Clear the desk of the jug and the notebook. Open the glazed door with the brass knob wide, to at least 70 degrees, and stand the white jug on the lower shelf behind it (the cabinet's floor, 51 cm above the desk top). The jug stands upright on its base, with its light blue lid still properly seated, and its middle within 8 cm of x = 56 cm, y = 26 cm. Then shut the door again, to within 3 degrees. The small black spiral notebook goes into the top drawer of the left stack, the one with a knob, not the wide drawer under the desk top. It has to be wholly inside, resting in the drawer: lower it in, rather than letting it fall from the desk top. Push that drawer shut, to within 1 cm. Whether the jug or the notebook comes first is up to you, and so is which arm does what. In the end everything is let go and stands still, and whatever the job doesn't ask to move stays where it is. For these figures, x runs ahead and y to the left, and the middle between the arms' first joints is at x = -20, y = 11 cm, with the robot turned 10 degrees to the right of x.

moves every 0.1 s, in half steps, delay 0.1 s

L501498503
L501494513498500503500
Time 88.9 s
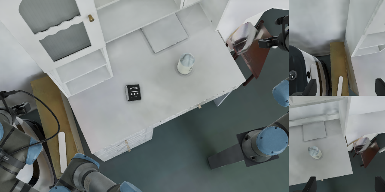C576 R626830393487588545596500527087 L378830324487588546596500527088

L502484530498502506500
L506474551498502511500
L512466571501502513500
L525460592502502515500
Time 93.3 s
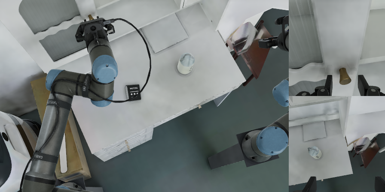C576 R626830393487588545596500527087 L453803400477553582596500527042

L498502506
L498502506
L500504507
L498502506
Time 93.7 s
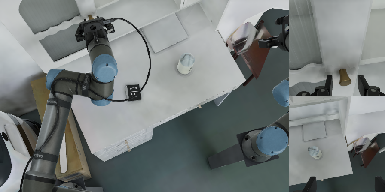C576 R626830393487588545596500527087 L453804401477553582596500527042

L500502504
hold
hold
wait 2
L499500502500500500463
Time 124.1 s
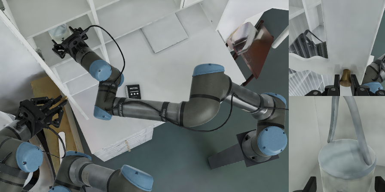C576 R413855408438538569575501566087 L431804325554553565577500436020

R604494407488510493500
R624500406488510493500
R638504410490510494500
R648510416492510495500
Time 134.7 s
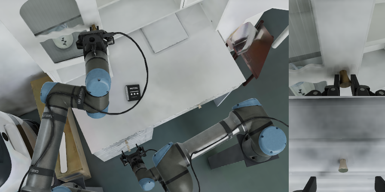C576 R479999310466561571590500543087 L456804392487553584599500516020

L494502517499492502490
L493502515498494499490
L494502513498494499490
L495502511
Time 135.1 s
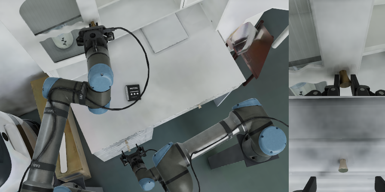C576 R479999310466561571590500543087 L455804395484553583598500519020

L495500511500494500490
L496500510
L496500507
L497500505500498500490
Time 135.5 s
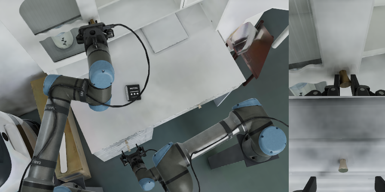C576 R479999310466561571590500543087 L454804397482553583598500522020

L496500507
L496500507499496502490
L497500505
L497502505
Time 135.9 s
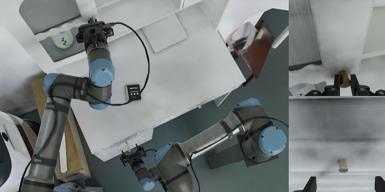C576 R479999310466561571590500543087 L454804398481553583597500523020

L497500505500498500490
L497500505
L497500505500496500490
L498500503
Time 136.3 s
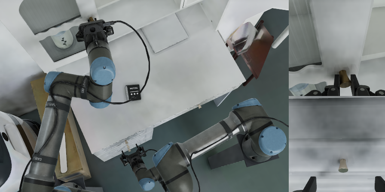C576 R479999310466561571590500543087 L453804399480553582597500524020

L498500503
L498500503
L498500506500498500490
L498500506
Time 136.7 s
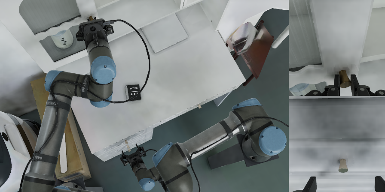C576 R479999310466561571590500543087 L453804400479553582597500525020

hold
hold
hold
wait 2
L501500498500498500540
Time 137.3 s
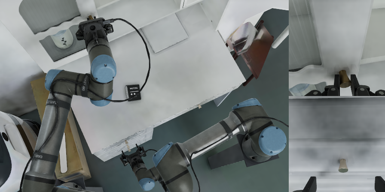C576 R479999310466561571590500543087 L453804401478553582597500526020

L501500498500498500540
L500500500500500500540
L500500500500500500540
L500500500500500500540
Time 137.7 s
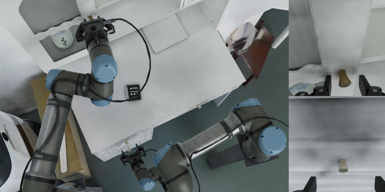C576 R479999310466561571590500543087 L453804401478553582597500526052

L498500499500498500529
L500500500500500500516
hold
hold
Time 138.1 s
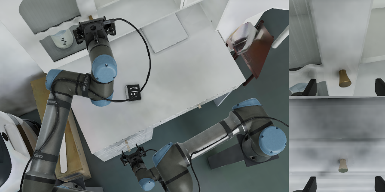C576 R479999310466561571590500543087 L453804401477553582596500526088

hold
L489494484500504500500
L467480439498512499500
L444468379497522498500
L441468332497528498500
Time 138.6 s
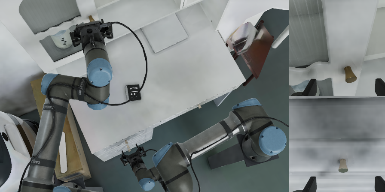C576 R479999310466561571590500543087 L450802395481554582598500522088

L456480316500532500500
L477494334503528502500
L492504386503520502500
L498504447502510501500
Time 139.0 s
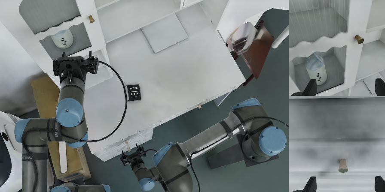C576 R479999310466561571590500543087 L443798365496553585600500504088

L500504486
hold
hold
hold
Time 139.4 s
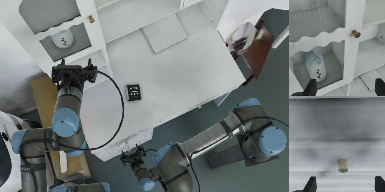C576 R479999310466561571590500543087 L442798361499553585600500501088

R497506505500500500460
R494510510500500500460
R491514514500500500460
R493512512500500500471
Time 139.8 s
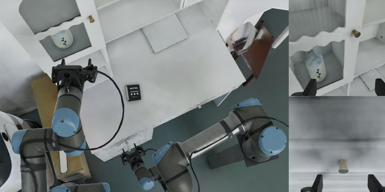C576 R478999311466561571590500543063 L442799361499553585600500501088

R495512511500500500486
R495510511
R496508510
R495506508
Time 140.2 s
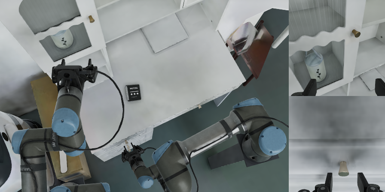C576 R477999313466561571590500543042 L442799361499553585600500501088

R496506507
R496506507
R496506507
R497506505
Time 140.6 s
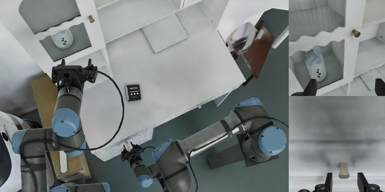C576 R477999314466561571590500543042 L442799361499553585600500501088

R497506505
R498504503
R497504505
R498504503
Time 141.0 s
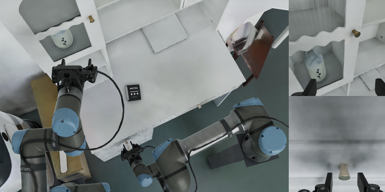C576 R476999315466561571590500543042 L442799361499553585600500501088

R497504505
R498502503
R497502505
R498504503
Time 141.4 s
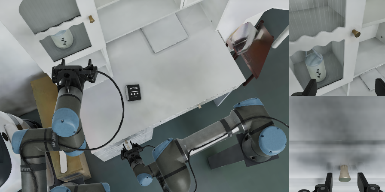C576 R476999316466561571590500543042 L442799361499553585600500501088

R498504503
R498504503
R498504503
R498504503
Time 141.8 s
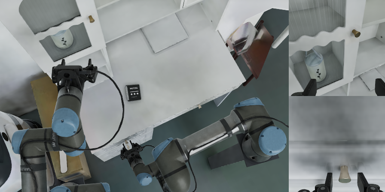C576 R475999316466561571590500543042 L442799361499553585600500501088

hold
hold
hold
hold
R500500500500500500463
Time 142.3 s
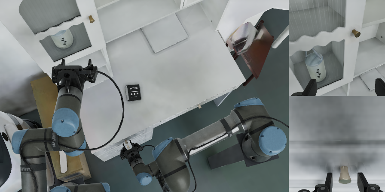C576 R475999317466561571590500543042 L442799361499553585600500501088

R500498500500500500463
R500498500500500500464
R500500500500500500480
R500500500500500500485
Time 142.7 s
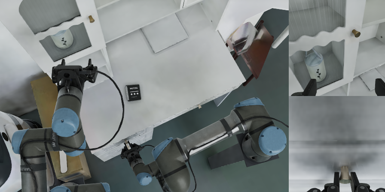C576 R475999317466561571590500543020 L442799361499553585600500501088

R500498500500500500485
R500498500500500500485
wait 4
R504500490
R510500480
R515498469
R516498467
R515500469
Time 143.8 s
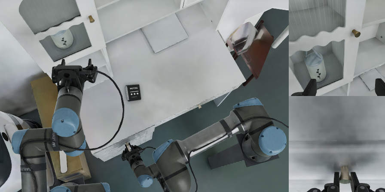C576 R477999313466561571590500543020 L442799361499553585600500501088

R514500471
R515498469
R512498474
R512498474
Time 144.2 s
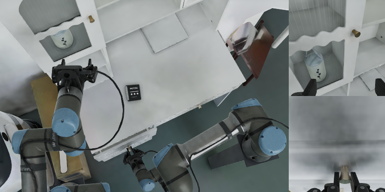C576 R479999308466561571590500543020 L442799361499553585600500501088

R511500476
R515500469
R515498469
R516498467
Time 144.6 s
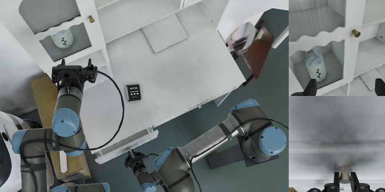C576 R482999303466561571590500543020 L442799361499553585600500501088

R515498469
R514500471
R511500476
R512498474
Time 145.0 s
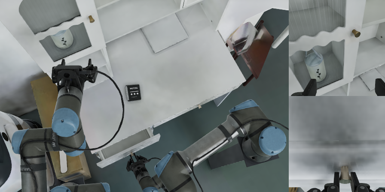C576 R484999298466561571590500543020 L442799361499553585600500501088

R513498473
R516498467
R515498469
R515500469
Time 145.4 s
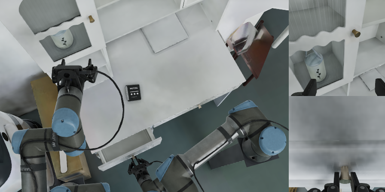C576 R486999293466561571590500543020 L442799361499553585600500501088

R515498469
R515498469
R512498474
R511498476
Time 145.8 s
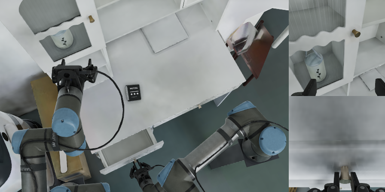C576 R489999288466561571590500543020 L442799361499553585600500501088

R512500474
R516500467
R516500467
R516498467
